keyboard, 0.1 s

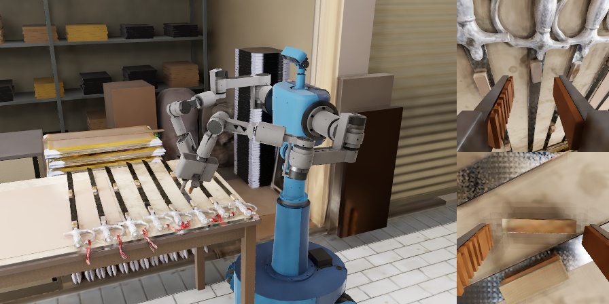R -161 781 1943, 33 94 -3, -9 0 -100, 60. L -156 694 1488, -39 90 19, -88 -30 -38, 26. Camera 806, 0 34 94, 100 0 0

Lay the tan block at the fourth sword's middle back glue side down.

R> f1 x1 L> x1
